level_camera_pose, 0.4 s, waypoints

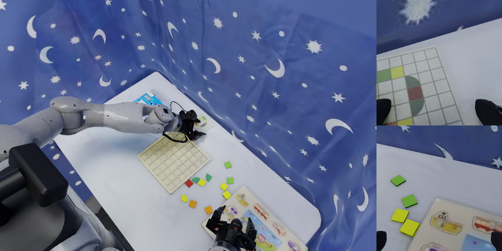R 147 840 174, 35 57 74, 90 3 -44, 82. L 51 972 581, 69 68 24, 33 0 -94, 67. Camera 984, 0 85 52, 100 0 0
R537710293535557574590503456082 L513743395569568524533500406067

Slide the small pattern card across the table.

L514743392572568511515500401066
